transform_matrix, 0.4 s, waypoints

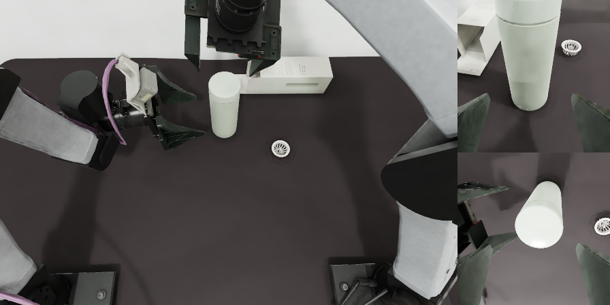R 355 -9 220, 38 13 -92, 0 -99 -14, 87. L 340 56 89, 17 -98 -1, -98 -17 1, 86. Camera 54 0 549, 39 -3 -92, -3 -100 2
right matrix: 0.926 -0.004 0.378 0.355 -0.057 -0.990 0.128 -0.009 0.373 -0.140 -0.917 0.220; gripper: 0.087
left matrix: 0.016 -0.985 0.173 0.340 -0.009 -0.173 -0.985 0.056 1.000 0.014 -0.011 0.089; gripper: 0.086

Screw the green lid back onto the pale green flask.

right matrix: 0.916 -0.005 0.400 0.356 -0.059 -0.991 0.123 -0.013 0.396 -0.136 -0.908 0.227
left matrix: 0.021 -0.985 0.174 0.339 -0.010 -0.174 -0.985 0.057 1.000 0.019 -0.014 0.088; gripper: 0.087
